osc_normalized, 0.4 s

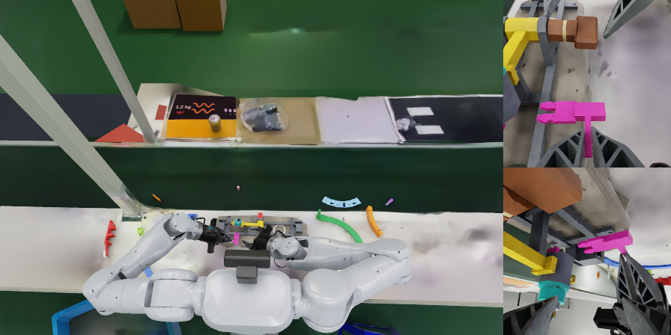R 283 32 141, 41 73 -55, -87 50 1, 45. L 278 106 87, 2 -75 -66, -100 -1 -1, 5. Camera -124 -32 1317, 53 4 -85, 3 -100 -2

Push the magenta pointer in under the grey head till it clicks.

[0.000, 0.000, 0.000, 0.000, 0.000, 0.000, -0.10, 0.034, 0.003, 0.002, -0.009, -0.004, 0.003, 1.00]
